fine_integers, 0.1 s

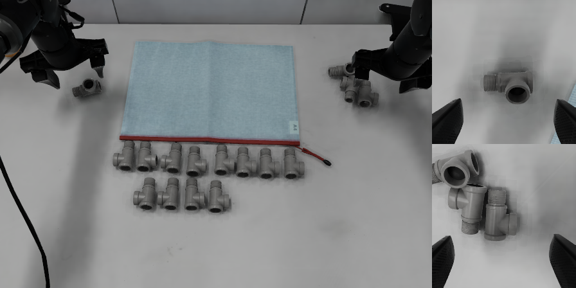R 498 -299 72, 18 1 -98, -14 -99 -4, 77. L 504 263 71, 13 -1 -99, 28 -96 4, 75. Camera 38 -5 703, 46 1 -89, 2 -100 0
49810,-29907,7160,-30941,2259,-2764,7740,50373,26260,7070,30805,4368,2011,7527

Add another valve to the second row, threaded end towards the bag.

49998,-30130,7158,-30482,-2887,-2891,7884,50361,26260,7058,30812,4376,2029,7630
